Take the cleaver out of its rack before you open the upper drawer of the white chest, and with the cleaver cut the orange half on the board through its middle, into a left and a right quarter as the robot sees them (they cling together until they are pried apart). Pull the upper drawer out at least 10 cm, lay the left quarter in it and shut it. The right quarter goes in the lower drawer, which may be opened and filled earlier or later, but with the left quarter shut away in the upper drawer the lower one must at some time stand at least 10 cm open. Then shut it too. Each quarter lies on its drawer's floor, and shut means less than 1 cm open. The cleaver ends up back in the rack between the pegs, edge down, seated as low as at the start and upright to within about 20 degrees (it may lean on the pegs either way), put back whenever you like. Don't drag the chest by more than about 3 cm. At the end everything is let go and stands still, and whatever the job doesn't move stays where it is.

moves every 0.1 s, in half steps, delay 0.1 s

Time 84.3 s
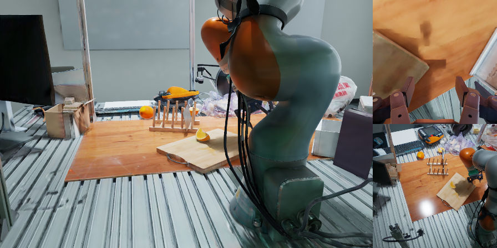C516 R562583512535592482406534496065e545429459

R323500514510462543500e476474447
R338490513512464538500e479476450
R356484510512468532500e482480453
R381482509512474525500e487484460
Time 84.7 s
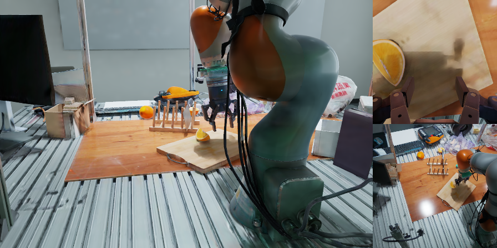C516 R532583514512599493404510475065e541424451

R413484508510480520500e492488469
R450488504507488512500e497492480
R484494502503496503500e500496489
hold
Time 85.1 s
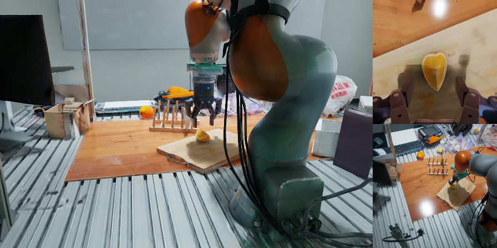C516 R516581515500600500407500464065e539422446

hold
hold
hold
R500510500
R500522500500502500500
